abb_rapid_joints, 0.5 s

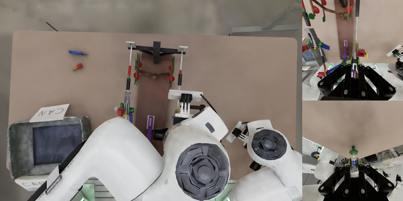R joints 17 -27 2 -154 -17 102 -28, 270 -399 97, -27 -41 -87, 83 -56 0, 25. L joints -47 7 -4 -93 1 101 -44, 376 -69 256, 1 -1 -100, -10 -100 1, 17. Camera 455 -8 852, 2 2 -100, -1 -100 -2
T_ROB_R: MoveAbsJ [16.9,-27.4,2.1,-154.1,-17.4,102.3,-27.7], vmax, fine, tool0;
T_ROB_R: g_MoveTo 24.6;
T_ROB_L: MoveAbsJ [-47.5,7.4,-3.8,-93.0,0.7,101.1,-44.1], vmax, fine, tool0;
T_ROB_L: g_MoveTo 17.3;

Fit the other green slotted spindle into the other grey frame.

T_ROB_R: MoveAbsJ [15.8,-26.4,0.8,-158.1,-19.0,106.9,-27.3], vmax, fine, tool0;
T_ROB_R: g_MoveTo 25.3;
T_ROB_L: MoveAbsJ [-47.5,7.4,-3.8,-92.9,0.7,101.1,-44.0], vmax, fine, tool0;
T_ROB_L: g_MoveTo 0.0;
